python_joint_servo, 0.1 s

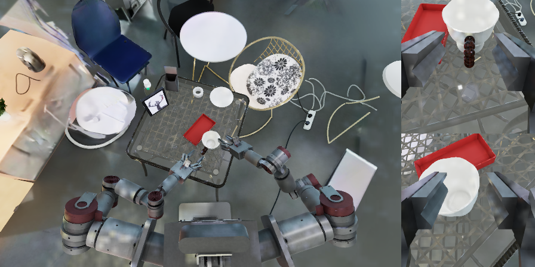R joints 128 -82 -106 -110 21 94 23, 434 -104 166, 61 42 -68, 42 -89 -17, 37. L joints 52 83 -2 -118 16 89 -73, 350 39 158, 66 -50 -57, -60 -80 0, 45. Camera 35 24 1286, 36 0 -93, -2 -100 -1
right.servo_j([2.242, -1.428, -1.844, -1.921, 0.368, 1.632, 0.398])
right.gripper.move(0.037)
left.servo_j([0.906, 1.445, -0.042, -2.053, 0.271, 1.556, -1.272])
left.gripper.move(0.045)

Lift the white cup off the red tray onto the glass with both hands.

right.servo_j([2.238, -1.429, -1.839, -1.928, 0.371, 1.631, 0.402])
right.gripper.move(0.038)
left.servo_j([0.908, 1.446, -0.040, -2.059, 0.278, 1.562, -1.273])
left.gripper.move(0.046)
